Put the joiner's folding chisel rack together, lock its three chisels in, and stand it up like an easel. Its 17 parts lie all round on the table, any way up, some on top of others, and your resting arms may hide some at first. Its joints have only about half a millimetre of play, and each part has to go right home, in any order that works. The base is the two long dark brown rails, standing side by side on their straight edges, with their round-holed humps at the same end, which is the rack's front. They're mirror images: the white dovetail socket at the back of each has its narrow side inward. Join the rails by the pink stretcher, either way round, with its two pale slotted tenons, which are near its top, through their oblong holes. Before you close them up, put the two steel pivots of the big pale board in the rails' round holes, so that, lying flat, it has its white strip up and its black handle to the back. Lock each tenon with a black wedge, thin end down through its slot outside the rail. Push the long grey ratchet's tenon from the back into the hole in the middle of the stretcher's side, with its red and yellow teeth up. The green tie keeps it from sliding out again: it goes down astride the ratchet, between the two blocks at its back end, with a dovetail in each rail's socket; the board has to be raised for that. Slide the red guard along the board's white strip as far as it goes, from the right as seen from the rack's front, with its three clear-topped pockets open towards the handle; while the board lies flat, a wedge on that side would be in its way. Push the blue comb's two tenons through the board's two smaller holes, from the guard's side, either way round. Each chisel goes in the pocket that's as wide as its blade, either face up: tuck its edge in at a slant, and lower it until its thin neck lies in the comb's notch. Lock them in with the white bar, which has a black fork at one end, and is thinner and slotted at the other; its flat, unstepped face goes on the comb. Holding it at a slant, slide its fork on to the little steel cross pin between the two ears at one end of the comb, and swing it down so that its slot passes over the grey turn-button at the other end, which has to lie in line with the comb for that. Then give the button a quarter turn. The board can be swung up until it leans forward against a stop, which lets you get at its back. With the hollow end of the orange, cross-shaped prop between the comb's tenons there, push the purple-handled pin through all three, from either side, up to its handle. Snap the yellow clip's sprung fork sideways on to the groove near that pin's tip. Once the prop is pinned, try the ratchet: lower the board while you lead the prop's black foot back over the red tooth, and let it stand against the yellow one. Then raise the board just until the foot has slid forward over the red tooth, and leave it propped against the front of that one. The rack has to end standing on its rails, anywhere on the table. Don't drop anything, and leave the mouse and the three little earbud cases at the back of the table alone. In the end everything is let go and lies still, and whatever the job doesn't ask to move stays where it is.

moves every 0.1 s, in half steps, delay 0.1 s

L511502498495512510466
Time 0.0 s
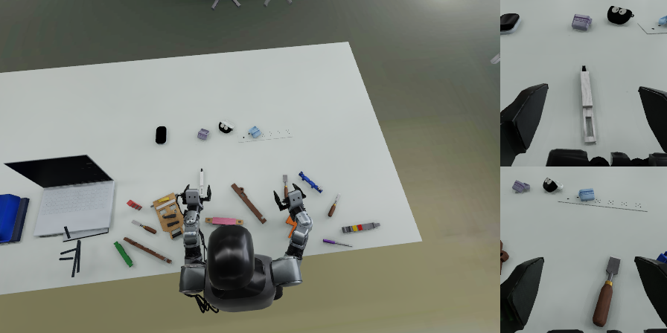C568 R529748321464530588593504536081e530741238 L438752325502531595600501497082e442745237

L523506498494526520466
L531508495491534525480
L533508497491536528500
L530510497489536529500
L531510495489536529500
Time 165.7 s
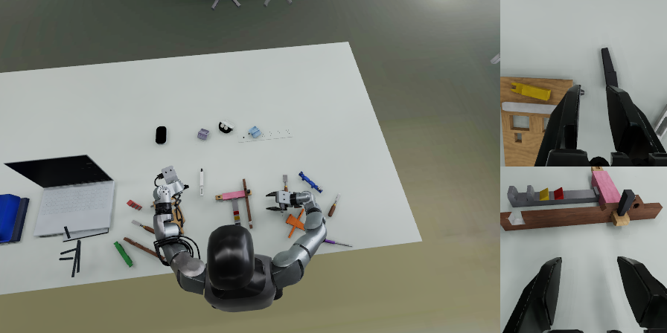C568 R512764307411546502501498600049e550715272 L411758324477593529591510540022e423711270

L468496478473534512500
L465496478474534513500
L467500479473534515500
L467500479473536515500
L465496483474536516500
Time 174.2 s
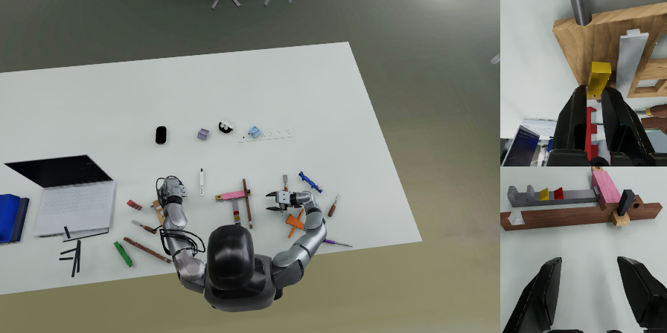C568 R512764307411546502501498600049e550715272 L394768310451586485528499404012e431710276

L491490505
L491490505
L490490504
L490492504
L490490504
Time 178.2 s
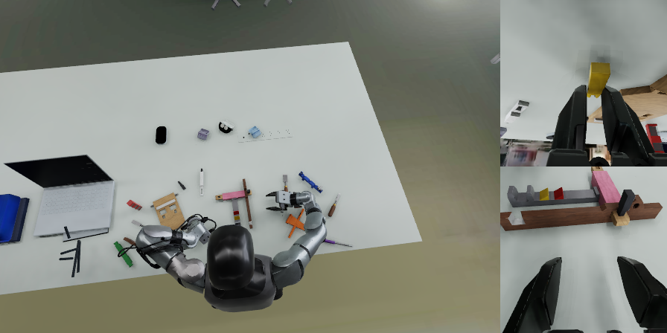C568 R512764307411546502501498600049e550715272 L431769290467587537424499435012e414700264

L501504513
L501504510
L501502510
L500502508
L500506506
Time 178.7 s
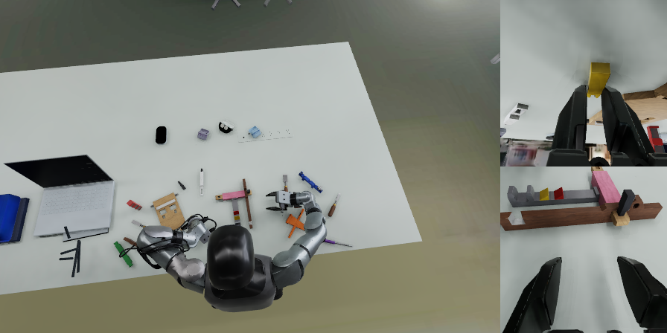C568 R512764307411546502501498600049e550715272 L431770291467586538424500435012e414702264

L501504504
L501504501
L501504501
L500504500
L501504501
L503504500
L501504499
L501504499
L500504500
L500504500
L500504500
L500504500
L500504500
L501504499499502499514
L501504499499502499514
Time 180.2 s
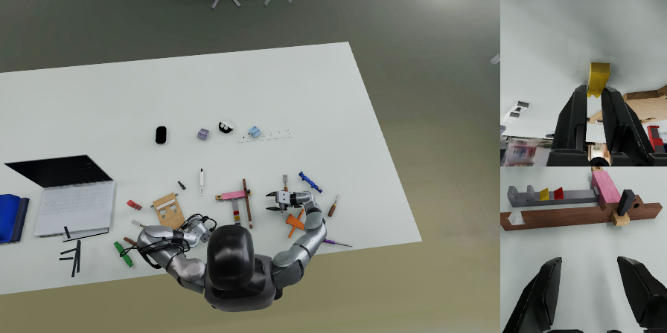C568 R512764307411546502501498600049e550715272 L431770292467586539425501434014e414702264

L501504499500502500511
L501504499
L501504499
L501504499
L501504499
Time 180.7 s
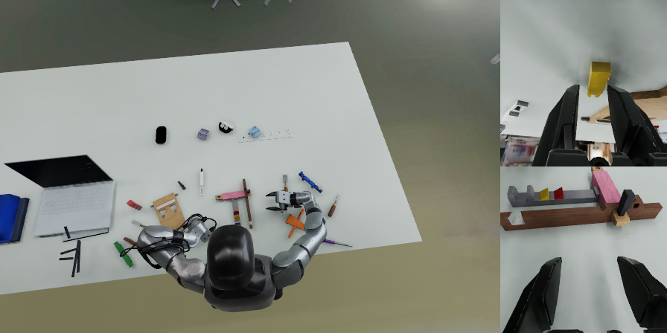C568 R512764307411546502501498600049e550715272 L431770292466586539425501434024e414701263

L504480493
L507458490
L479456495494506497508
L449470501490512493508
L452490499487510493505
L455506499485514492500
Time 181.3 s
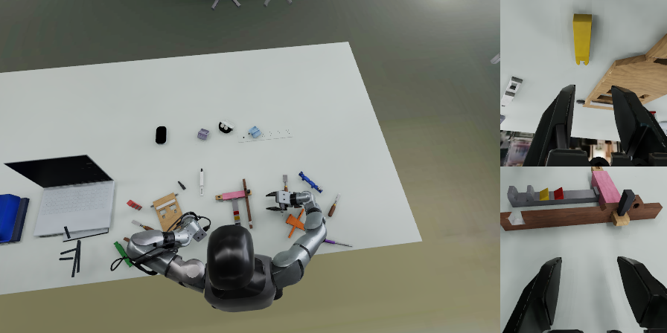C568 R512764307411546502501498600049e550715272 L425763292468587539424501436032e410694257

L445510503483516491500
L421506506485514492500
L423510503482516490500
L422510505482516490500
L423506506485512490500
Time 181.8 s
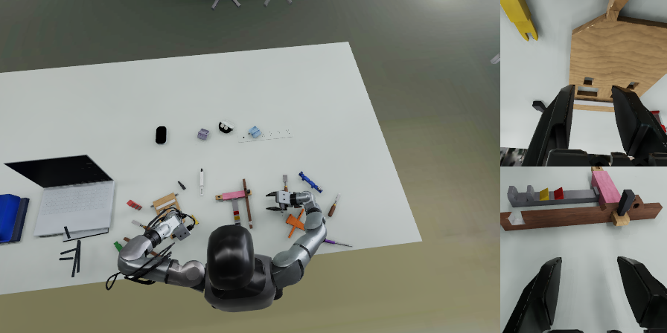C568 R512764307411546502501498600049e550715272 L409764294479592532416499446032e408689248

L445502503490508493500
L453500503493506496500
L457498507494508497500
L455498507494506497500
L460496504494504497500
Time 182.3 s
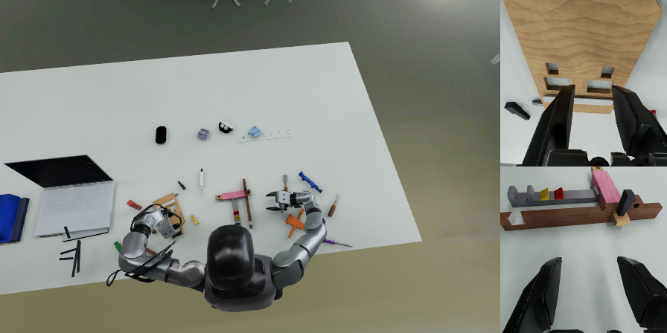C568 R512764307411546502501498600049e550715272 L400765295485595527412500452032e408689250

L466498502
L473498501496502498500
L476498501
L474496502499502499500
L473498501499502499500
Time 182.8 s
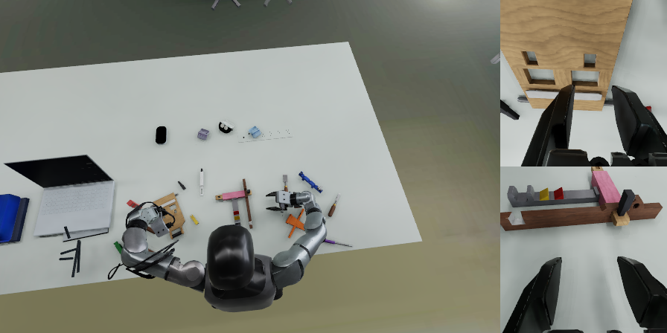C568 R512764307411546502501498600049e550715272 L395765296488596524411500454032e409689253

L476498501
L483496499
L489496500
L492496500
L492496500
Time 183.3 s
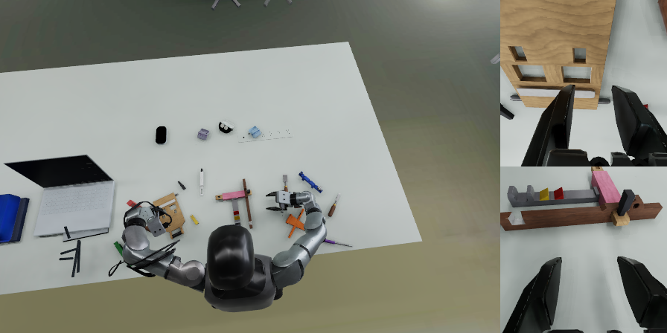C568 R512764307411546502501498600049e550715272 L393765296488596524411500455032e410690255

L493498498
L493498498
L494498500
L493496501
L494496500
L494496500
L493496498
L492496500
L492496500
L493506501
L493514501
L491516503
L490512504
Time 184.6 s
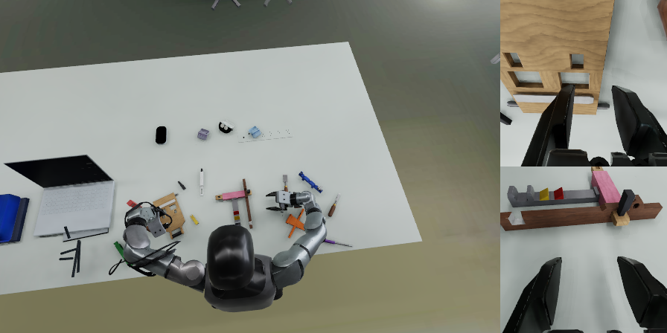C568 R512764307411546502501498600049e550715272 L393768295488597523410499456032e410691256

L491508505
L493508504
L493510504
L491510503
L493504504
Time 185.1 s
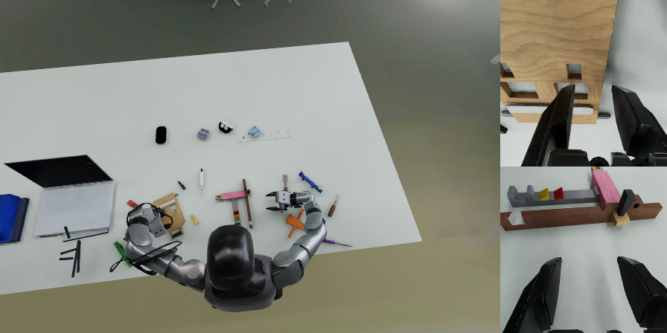C568 R512764307411546502501498600049e550715272 L392770296488597523410500456032e410693257

L493500501
L496500498
L496500498
L496500498
L496500498
L496500498
L496500498
L496500498
L497500497
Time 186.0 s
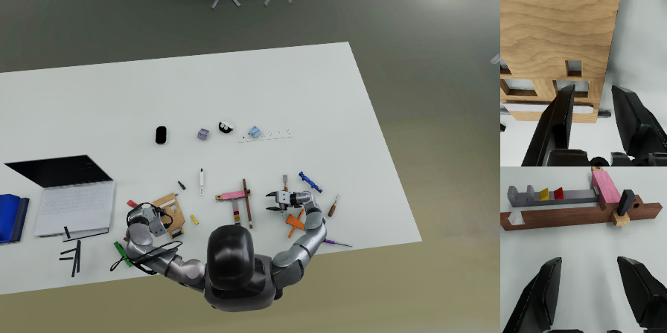C568 R512764307411546502501498600049e550715272 L392771296488596524411500455032e410693258

L497500497
hold
hold
L499498499
L500498497
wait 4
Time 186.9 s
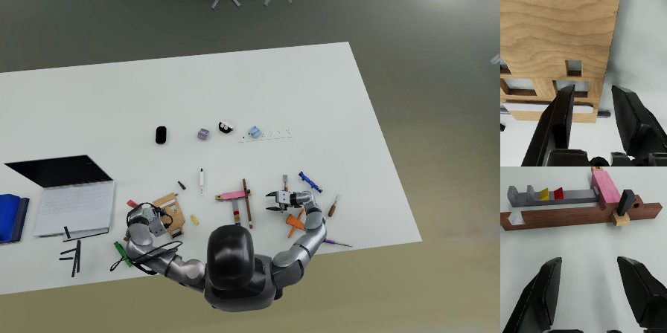C568 R512764307411546502501498600049e550715272 L392771296488596524411500455032e410693257

hold
hold
hold
L500498503500500500467
L500498503500500500467
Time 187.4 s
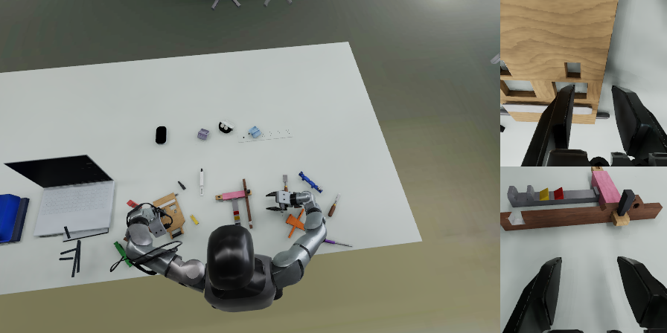C568 R512764307411546502501498600049e550715272 L392771296488596523411500455018e410693257

L499498501500500500481
L499498501501500501489
L498498504501500501489
L500500503501500501489
L498500504
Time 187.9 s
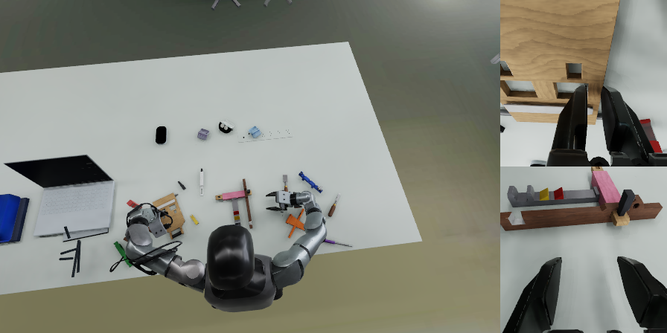C568 R512764307411546502501498600049e551714272 L392770295488597523411500454012e410693257

L498498504
L498498504
L498500504
L498500504
L498498504
hold
hold
L498500504
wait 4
R497472503499500499484 L500484503
R491442505499498496484 L503470503
R482424501497494494491 L506460500
R482450492496494496500 L506474495
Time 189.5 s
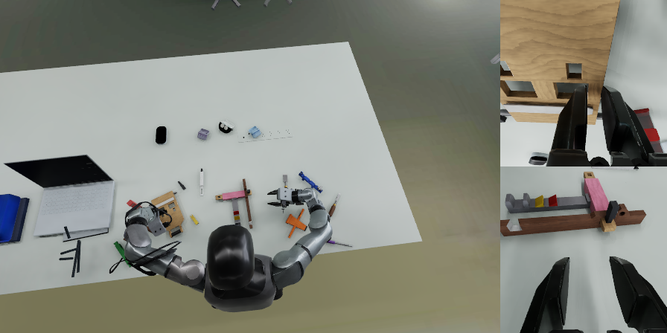C568 R512754310412548503502496600034e553707273 L392766297488596525412501453012e410691256

R465464503496490490500 L530480499497506500490
R453466520498488480500 L555484506497510500490
R453462525498486477500 L565484510500512497490
R457492524495488474500 L575488515500512497490
R454514527497486473500 L580490515500512497490
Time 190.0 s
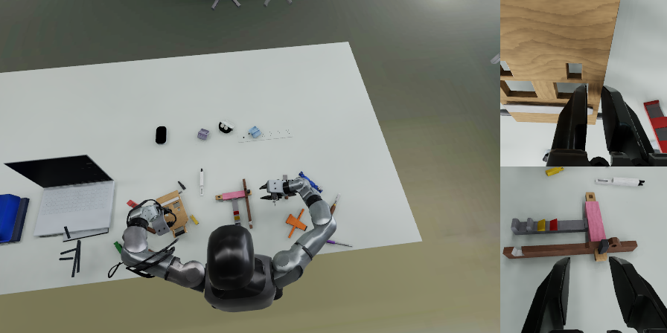C568 R503746313419558495493498600034e551698278 L400762297487596523409498458012e410688254

R452522534499486470500 L589490518502512496490
R468542530499490476500 L590490520502514496490
R478562523501494483500 L590490520503514497490
R489574524503498486500 L590488520501512499490
R490548518503496492500 L567490516503510497490
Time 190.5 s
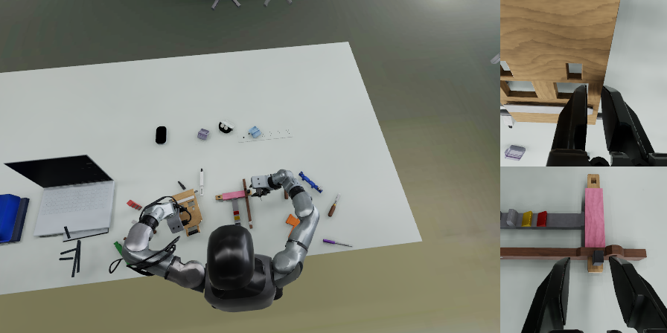C568 R494758317430570487484503599034e540702284 L418761300490597524406499466012e411687256

R498518516504498496500 L567488516502510496490
R507498513 L573488516503510497490
R500494506 L589488518503512497490
R499496501 L591486518503512497490
R499496501 L591486521502512496490
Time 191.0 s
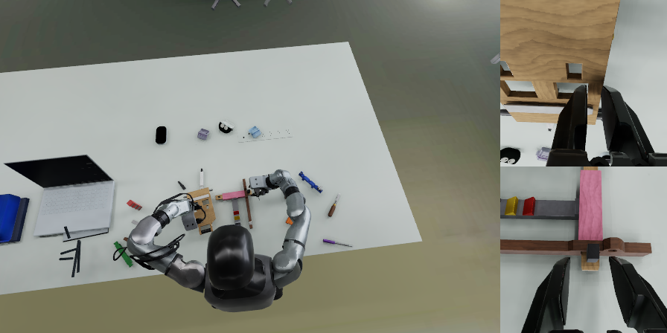C568 R494761319431571487484502599034e535707285 L433760303492597524404498473012e415687263

R497496503 L590484520502512496490
R497496503 L587486520503512497490e527508535
R498496504 L579486517504510496490e526508531
R497496503 L569488515504510496490
R496496501 L558486514504508496490
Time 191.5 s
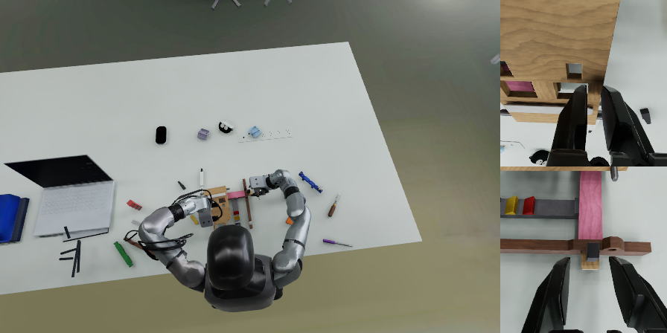C568 R494761319431572487484502599034e535707285 L449760306494597525402499481012e421689270

R497496503 L544488511503506497490
R496496501 L534496510
R497496503 L525502509
R496496501 L522504509
R497496503 L521504508
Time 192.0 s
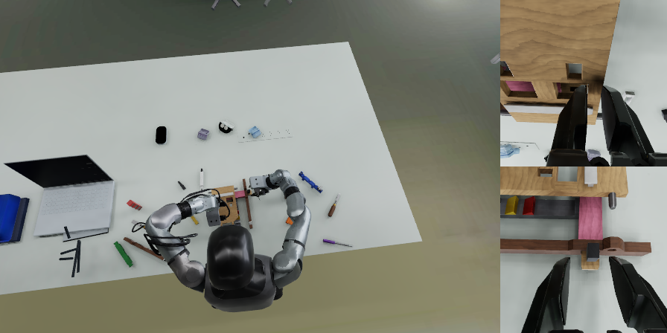C568 R494761319431571487483502599034e535707285 L455761307495597525401499483012e425690274

R496496501 L520504506503504497490
R497496503 L520504506
R497496503 L518504508
R497496503 L515500508
R497496503 L511496506
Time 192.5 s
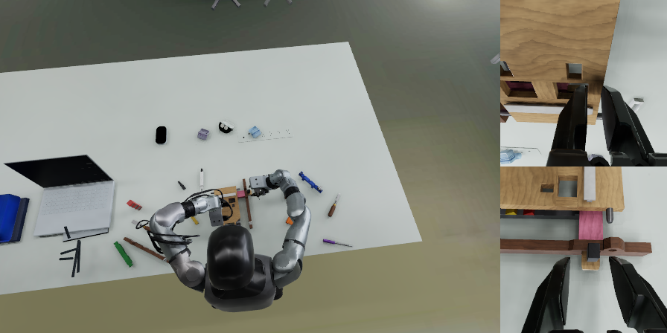C568 R494761319431571487484502599034e536707285 L457763307495597524401499484012e427691276

R497496503 L511494506
R496496501 L510492505
R496496501 L510492505
R496496501 L508492506
R497496503 L510492505
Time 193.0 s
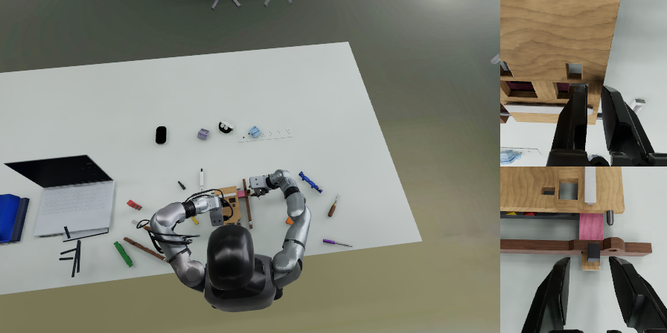C568 R494761318431571487483502599034e536707285 L458764307495597524401499484012e427692276

R498496504 L510492505
R498496504 L510492505
R497496503 L510492505
R496496501 L510492505
R496496501 L507494504
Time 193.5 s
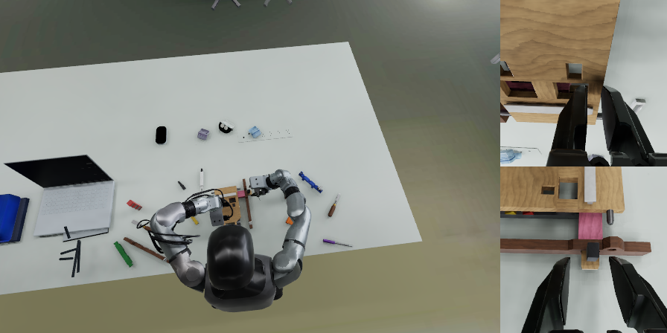C568 R494761319431571487483502599034e536707285 L458763307495597525401499483012e427692276

R496496501 L507494504
R497498503 L507494504
R498496504 L507494504
R498496504 L506494503
R497496503 L506494503
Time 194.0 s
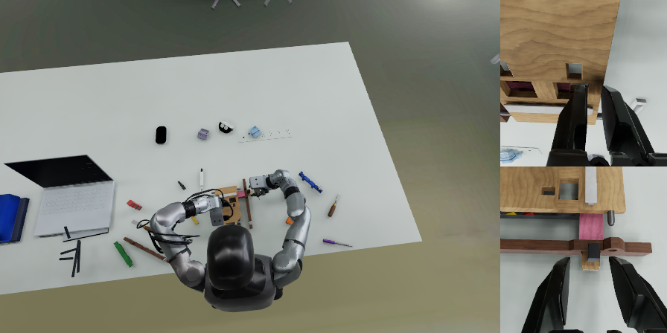C568 R494761319431571487483502599034e536707285 L458763307495597525401500484012e427692276

R496496501 L507494504
R497496503 L507494504
R496498501 L506494503
R497496503 L506494503
R497496503 L506494503
R496496501 L507494504
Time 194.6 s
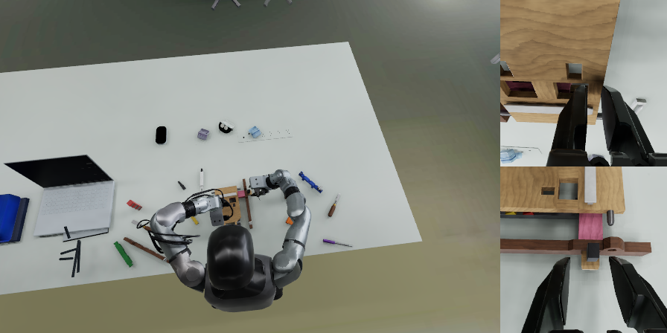C568 R494761319431571487483502599034e535707285 L458763307496597525401500484012e427692276

R496510504503502500500 L507494504
R494520503 L506494503
R496524507503504500500 L506494503
R497518508 L506494503
R498508507 L504496502
R497504506 L504496502
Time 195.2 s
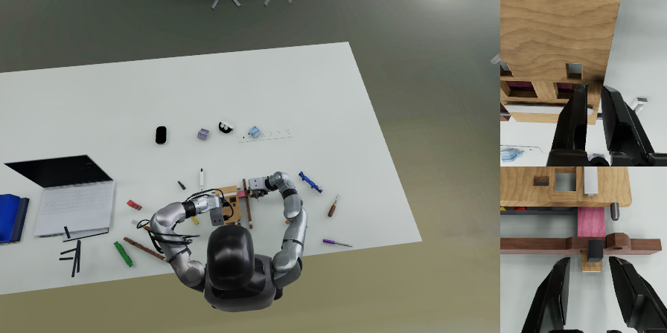C568 R494766319431572489486501599034e532711284 L458763307496597525401500484012e427692276

R496508504 L503496503
R496512504 L504494504
R497510506 L504496504
R500502506 L503496503
R498498504 L503496503
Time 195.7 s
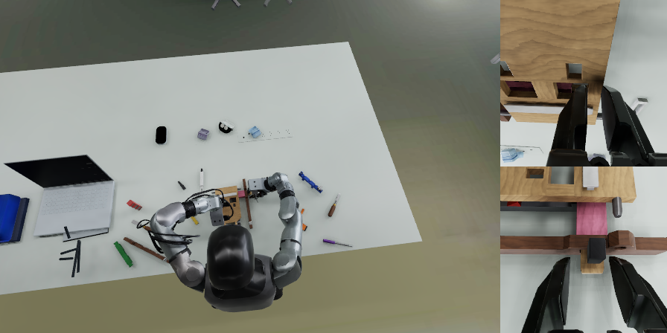C568 R493769319431572489485501599034e529714284 L458763307496597525401500484012e427692276

R500496503 L504496502
R497496503 L503496503
R497496503 L503496503
R497498503500500503466 L503496503
R497498503500500503466 L503496503
R496496501501500501480 L503496503
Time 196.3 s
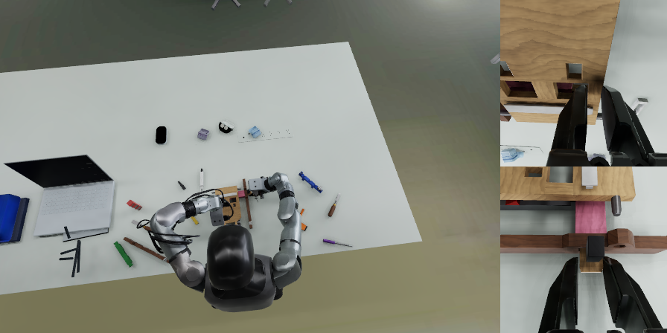C568 R493769319431571489485501599019e528715283 L458763307496597525401500484012e427692276

R499496501500500500481 L503496503
R497498500500500500481 L503496503
L503496503
R499500501 L503496503
L504496502
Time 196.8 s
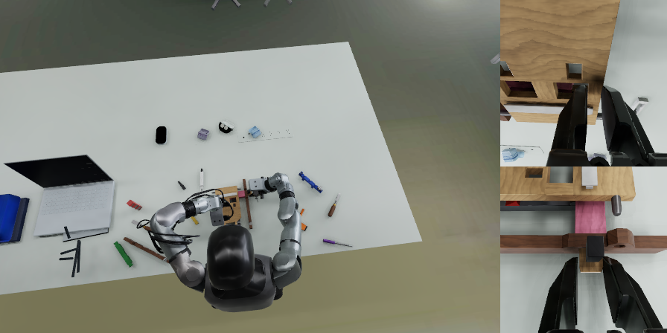C568 R493769319430571489486502599019e528715283 L458763307496597525401500485012e427692276

L501496501
hold
hold
hold
hold
L504504502
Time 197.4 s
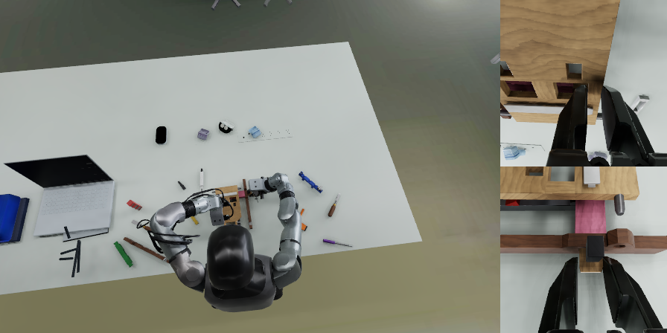C568 R493769319431571489486501599019e528715283 L458762308496597526401500485012e427691276

L506508503499502501490
L504506502
Re490504498 L501504501
Re490504498
hold
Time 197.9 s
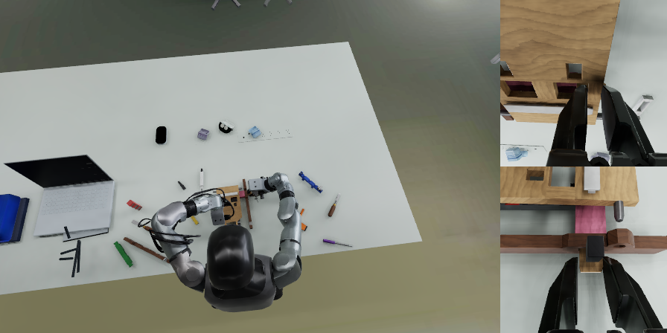C568 R493768319431572489485501599019e528715283 L459763308496597526401500486012e428692276

hold
L500504497
hold
hold
hold
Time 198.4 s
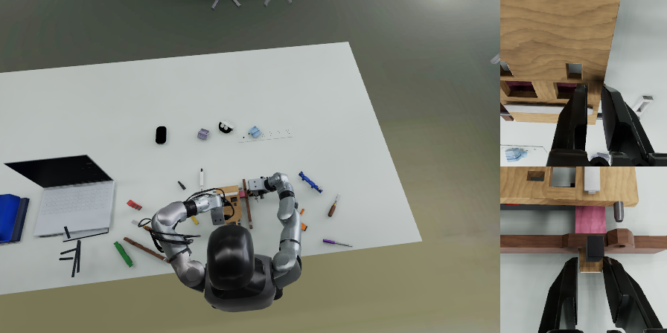C568 R493768319431572489485501599019e528715283 L459763308496597526401500486012e428692276

L499504499501498499490
L499506499500496497490
L499504499
hold
hold
hold
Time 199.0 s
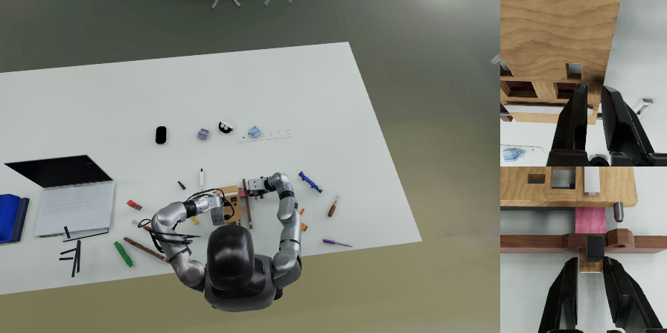C568 R493768319431571489486501599019e528715283 L459764308497597526401501484012e428692276

hold
L503502500
L506502500500502503490
L510504502
L511506500
Re490506498 L511504503
Re490506498 L513500505
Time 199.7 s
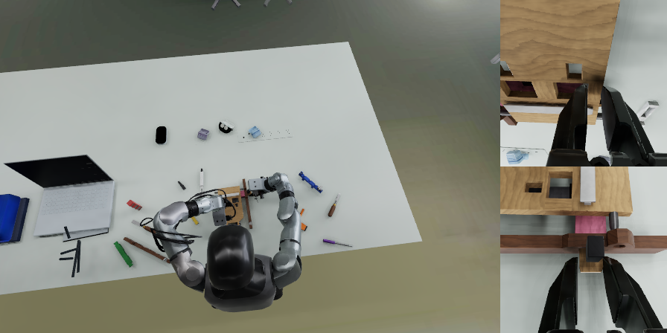C568 R493769319431571489486501599019e528715283 L461765308496597526401500486012e429693277

Re490506498 L515500505
Re490506498 L517500503
Re490506498 L518500502
Re490506498 L517500501
Re490506498 L516500499
